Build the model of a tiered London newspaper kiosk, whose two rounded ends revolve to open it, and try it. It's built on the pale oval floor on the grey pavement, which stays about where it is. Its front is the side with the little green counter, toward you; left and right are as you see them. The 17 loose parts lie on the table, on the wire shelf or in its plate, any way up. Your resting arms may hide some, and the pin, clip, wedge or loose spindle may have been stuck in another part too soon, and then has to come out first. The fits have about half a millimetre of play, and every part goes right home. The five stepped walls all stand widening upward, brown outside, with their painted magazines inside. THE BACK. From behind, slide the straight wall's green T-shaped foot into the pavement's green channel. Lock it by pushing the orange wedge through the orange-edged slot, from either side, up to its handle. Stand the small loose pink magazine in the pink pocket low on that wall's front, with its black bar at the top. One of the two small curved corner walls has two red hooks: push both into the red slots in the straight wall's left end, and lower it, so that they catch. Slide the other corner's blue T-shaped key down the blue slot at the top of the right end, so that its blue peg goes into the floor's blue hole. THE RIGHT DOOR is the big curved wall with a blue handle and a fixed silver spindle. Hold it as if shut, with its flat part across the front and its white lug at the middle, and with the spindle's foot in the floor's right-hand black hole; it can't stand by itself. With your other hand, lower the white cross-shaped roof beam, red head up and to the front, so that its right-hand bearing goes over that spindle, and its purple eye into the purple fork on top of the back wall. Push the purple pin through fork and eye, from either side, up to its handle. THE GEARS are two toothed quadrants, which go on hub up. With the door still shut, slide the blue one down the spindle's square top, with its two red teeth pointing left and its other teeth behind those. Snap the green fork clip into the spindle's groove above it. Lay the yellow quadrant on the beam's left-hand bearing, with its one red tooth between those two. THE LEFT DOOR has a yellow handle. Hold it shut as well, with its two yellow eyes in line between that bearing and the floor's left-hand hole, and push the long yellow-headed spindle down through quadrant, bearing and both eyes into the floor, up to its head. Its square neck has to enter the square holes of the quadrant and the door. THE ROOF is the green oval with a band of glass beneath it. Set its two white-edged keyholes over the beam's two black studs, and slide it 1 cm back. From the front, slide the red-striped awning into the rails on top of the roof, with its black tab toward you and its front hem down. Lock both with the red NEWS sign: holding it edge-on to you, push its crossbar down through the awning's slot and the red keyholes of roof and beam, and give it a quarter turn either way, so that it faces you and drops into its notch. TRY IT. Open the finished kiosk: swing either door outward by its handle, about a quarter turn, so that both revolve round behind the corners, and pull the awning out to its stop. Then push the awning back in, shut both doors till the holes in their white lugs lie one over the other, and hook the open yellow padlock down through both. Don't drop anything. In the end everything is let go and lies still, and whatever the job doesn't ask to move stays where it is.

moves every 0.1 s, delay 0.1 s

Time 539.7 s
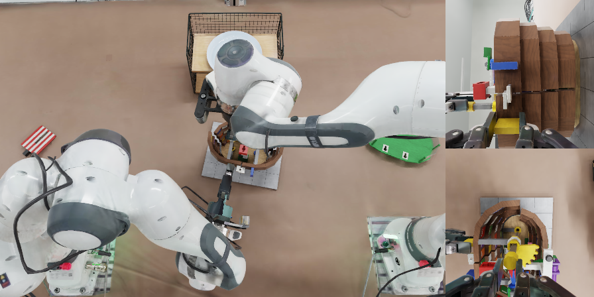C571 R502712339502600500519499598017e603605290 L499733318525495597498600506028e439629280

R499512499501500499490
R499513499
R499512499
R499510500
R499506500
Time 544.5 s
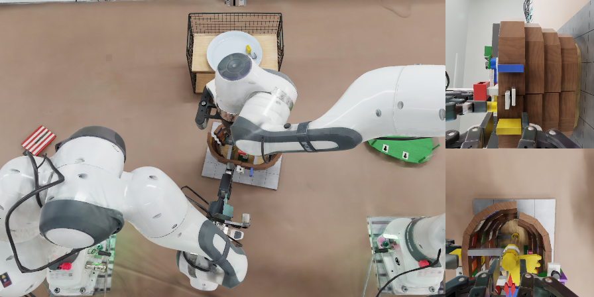C571 R501722339501600502519498598032e600608292 L499732318524499597503600500041e437627280

R500497500
R500497500
R500497500
R500497500
R500497500
R501498499
R501499499
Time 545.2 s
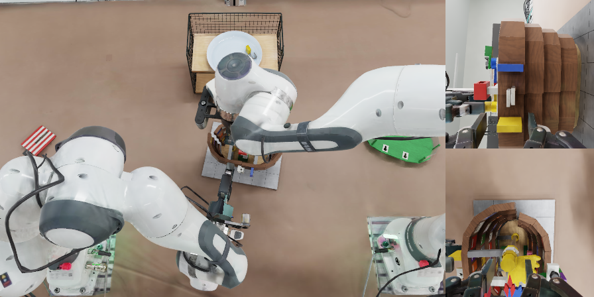C571 R501721340501600502519498598039e600608292 L499732318524499597503600501050e437627280

R501499499
hold
hold
hold
hold
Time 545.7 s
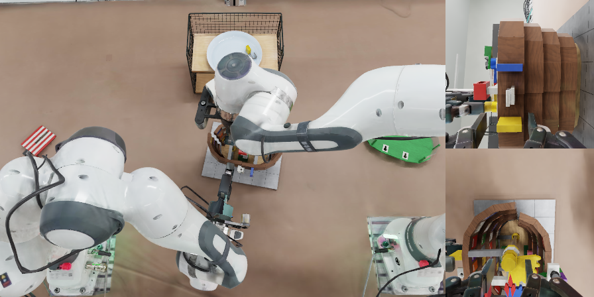C571 R501721339501600501519498598039e600608292 L499732318524498597502600501050e438627280

hold
R501496500
R501493500
R501487500
R501481499
R501470499
R501462498
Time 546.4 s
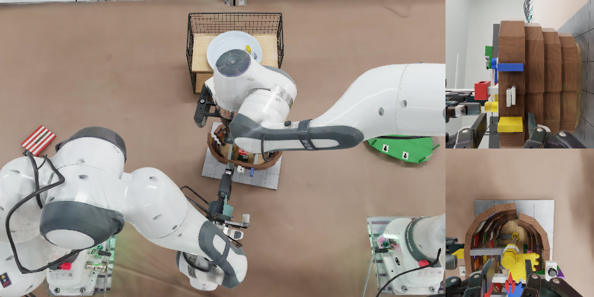C571 R501718340501600501519498598039e601607292 L499732318524498597502600501050e438627280

R508452491499500500500
R514447484498501499500
R527447471496502498495 L499501497
R538448461495502497495 L498501494
R553454457494503496494 L497501488
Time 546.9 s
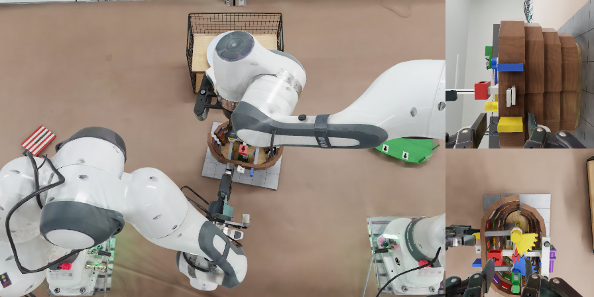C571 R506698335506600500520499598034e608602285 L499732318524498597502600502050e438627279

R565460456493503495500 L495501482
R578471464493504495500 L492502469
R586478471493503496500 L490502459
R592487482494503497495 L494482462497505501500
R594492488494502497495 L499463469495509502500
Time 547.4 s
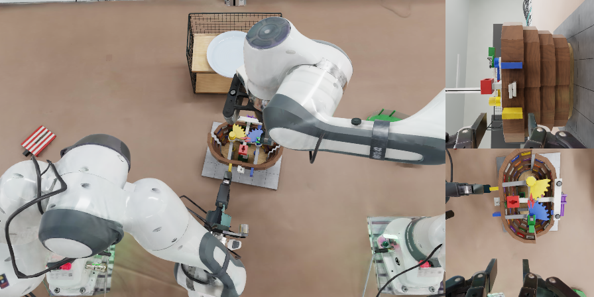C571 R529685325515599494524502597033e621596274 L497732309524498597500600502050e437625276

R594496494494502498494 L504436490494514504505
R592498496493502498500 L508414509493517507505
R590500501493502499500 L509399522492519508508
R589502505494502499500 L509390528494522509500
R588504510495501499500 L507388527497524508500
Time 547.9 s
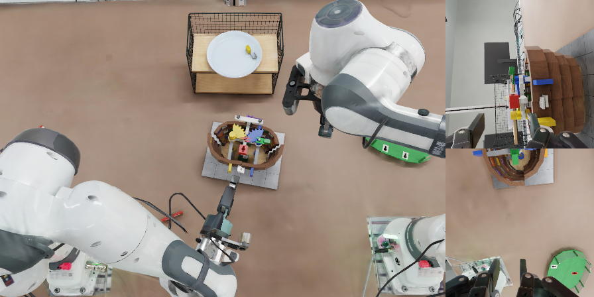C571 R564682327523596487528506596026e636594262 L503714305537512592493599490057e418608269

R587505514495501498500 L503390523499525508500
R585507518495500498500 L501396520500524508500
R583508521496500498500 L502401519500523508500
R581510525496500498500 L502420517500519507500
R579511527496500498500 L502439515500515506500
